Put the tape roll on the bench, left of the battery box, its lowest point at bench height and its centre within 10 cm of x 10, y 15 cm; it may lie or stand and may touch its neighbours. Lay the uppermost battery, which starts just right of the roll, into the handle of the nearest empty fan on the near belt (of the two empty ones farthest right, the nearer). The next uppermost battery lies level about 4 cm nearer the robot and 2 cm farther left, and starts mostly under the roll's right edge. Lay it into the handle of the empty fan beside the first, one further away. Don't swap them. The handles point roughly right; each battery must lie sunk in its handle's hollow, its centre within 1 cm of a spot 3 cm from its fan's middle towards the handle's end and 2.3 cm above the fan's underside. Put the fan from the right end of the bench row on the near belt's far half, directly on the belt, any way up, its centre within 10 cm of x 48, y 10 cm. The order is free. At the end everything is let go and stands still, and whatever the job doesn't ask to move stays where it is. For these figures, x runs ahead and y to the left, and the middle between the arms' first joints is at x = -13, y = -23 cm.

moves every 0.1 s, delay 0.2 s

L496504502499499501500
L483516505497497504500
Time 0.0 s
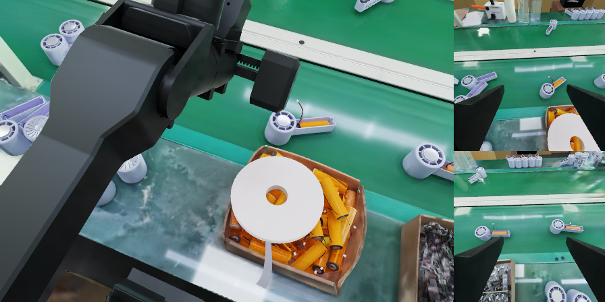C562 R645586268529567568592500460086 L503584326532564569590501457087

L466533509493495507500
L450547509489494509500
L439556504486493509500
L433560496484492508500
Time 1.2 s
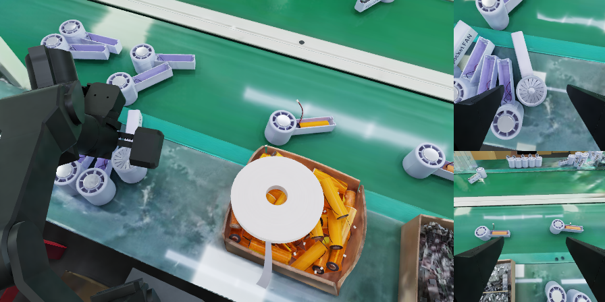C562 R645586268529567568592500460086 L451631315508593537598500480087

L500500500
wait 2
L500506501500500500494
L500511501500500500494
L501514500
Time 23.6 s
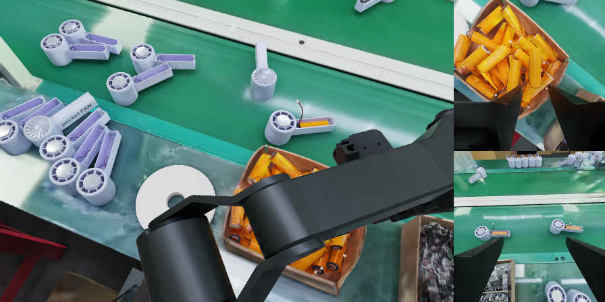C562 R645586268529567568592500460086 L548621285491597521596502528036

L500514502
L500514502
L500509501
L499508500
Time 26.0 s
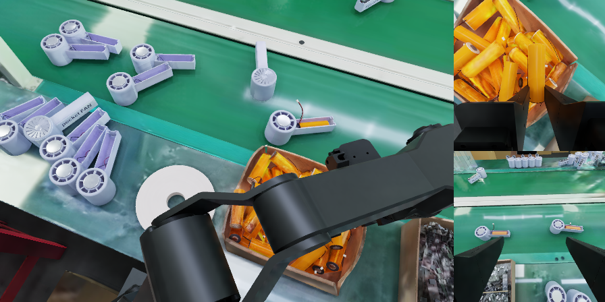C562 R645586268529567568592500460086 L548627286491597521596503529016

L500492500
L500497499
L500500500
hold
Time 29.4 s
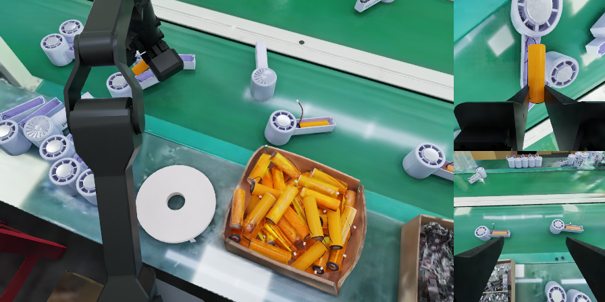C562 R645586268529567568592500460086 L460636379496597525443477579016

L500507500499500500500
L499503500
L499505499
L500504500
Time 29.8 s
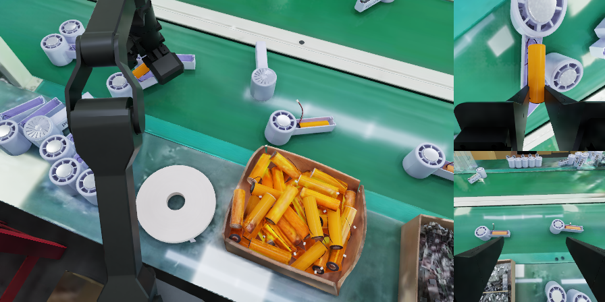C562 R645586268529567568592500460086 L460639379496597525443477579016

L500506500
L500504500
L499506499499500500500
L499505500
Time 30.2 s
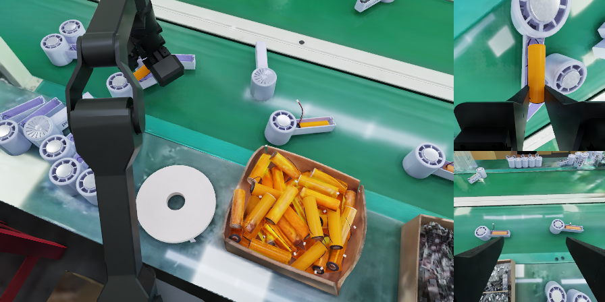C562 R645586268529567568592500460086 L460641379496597525443478579016

L499505500
L499505500
L500506500
L499504500
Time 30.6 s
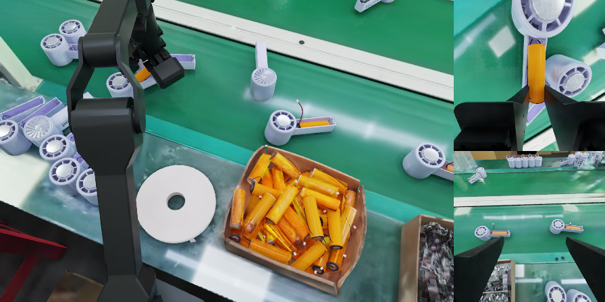C562 R645586268529567568592500460086 L460643379496597524443478579016

L500504499
hold
hold
hold
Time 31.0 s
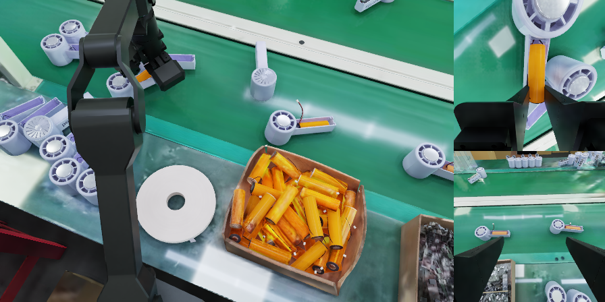C562 R645586268529567568592500460086 L460644379496597524443478579016

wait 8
L500500500499500500514
L499499501500500500510
hold
hold
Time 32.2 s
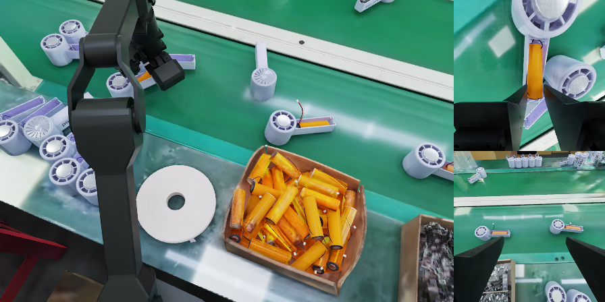C562 R645586268529567568592500460086 L460643379496597524443478579030

hold
hold
hold
hold
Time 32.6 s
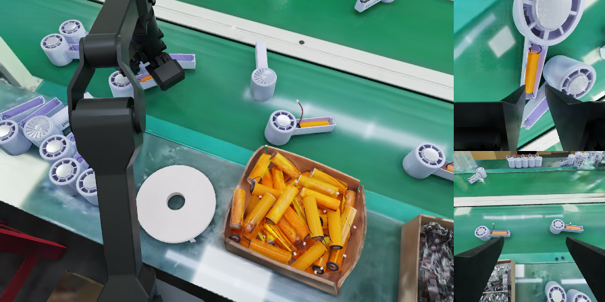C562 R645586268529567568592500460086 L460644379496597524443478579026

L500494500
L500489499
L500486499500500500505
L500486499500500501505
L500486499501500501510
L500486498502500500506
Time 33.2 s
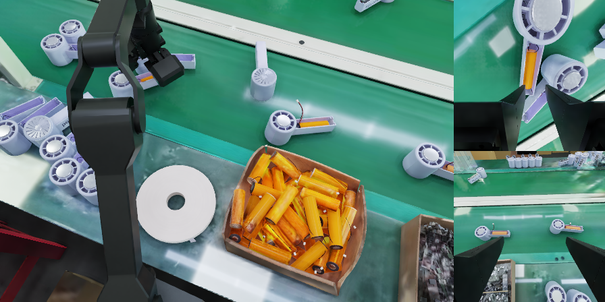C562 R645586268529567568592500460086 L460639379496597524443478579031

L500491499
L501497499
hold
hold
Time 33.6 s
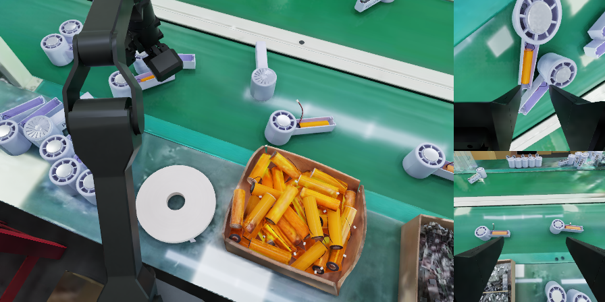C562 R645586268529567568592500460086 L460635378495597526443476578037

hold
hold
L505499499499502500500
L520496496499507502500
L541494490498514503500
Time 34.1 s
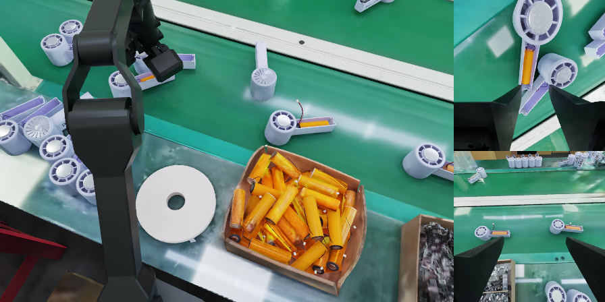C562 R645586268529567568592500460086 L460635378495597525443476579037

L562494482497522504500
L575492472496529506500
L584490460496534508500
L588489449496538508500
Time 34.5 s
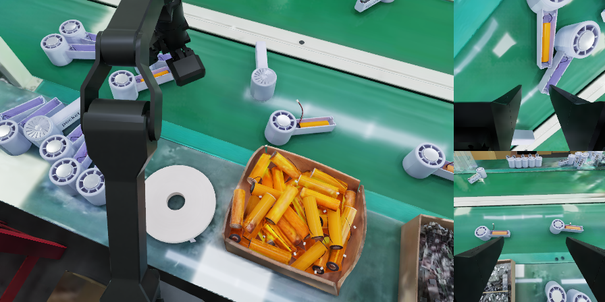C562 R645586268529567568592500460086 L487632369497597523475477594037

L587489436496542509500
L581491425496544510500
L572492417497546510500
L560493412498546510500
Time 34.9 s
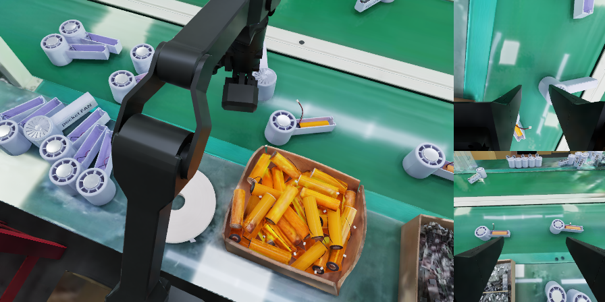C562 R645586268529567568592500460086 L517627345498598520527482595037

L546494411499545510500
L533497413499543511500
L521499418499540510500
L510500427500537509500
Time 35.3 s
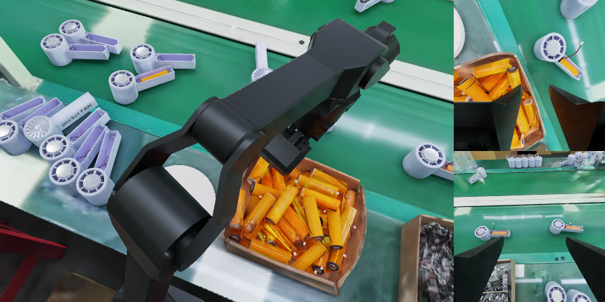C562 R645586268529567568592500460086 L537624309497598519580490559037

L503501439501532507500
L499501452501526506500
L497501466501519505500
L497501480500511503500
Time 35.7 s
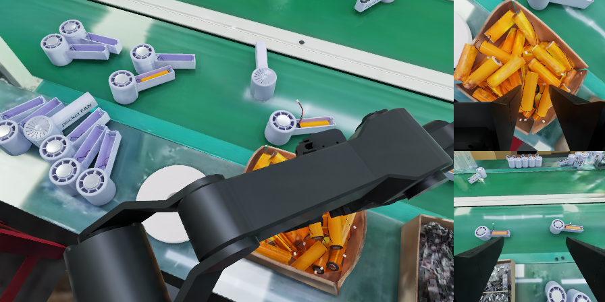C562 R645586268529567568592500460086 L538624283497598521598499517037

L498501492500505502500
hold
hold
hold
